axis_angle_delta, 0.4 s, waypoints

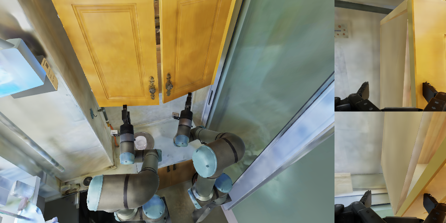R 484 -170 689, 84 -47 26, -23 13 96, 86. L 503 233 689, 95 -17 25, -25 4 97, 88. Camera -224 203 1470, 62 -19 -76, -30 -95 0

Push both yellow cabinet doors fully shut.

right position: 1.2 0.5 0.0; rotation: -0.03 0.11 0.99 1.2; gripper: 8.6
left position: 1.0 -0.3 0.0; rotation: 0.66 -0.66 0.35 0.1
